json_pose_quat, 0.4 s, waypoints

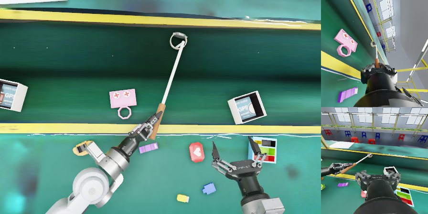R 431 -232 186, 82 9 -57, 14 -99 4, 102. L 511 -27 95, 72 -63 -30, 4 -39 92, 20. Camera 430 12 868, 13 -6 -99, 0 -100 6
{"right": {"position": [0.431, -0.232, 0.186], "rotation": [0.016, -0.882, -0.071, -0.465], "gripper": 0.102}, "left": {"position": [0.511, -0.027, 0.095], "rotation": [0.503, 0.772, 0.231, 0.314], "gripper": 0.020}}

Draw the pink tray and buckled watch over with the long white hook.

{"left": {"position": [0.433, -0.009, 0.097], "rotation": [0.505, 0.770, 0.233, 0.314], "gripper": 0.000}}
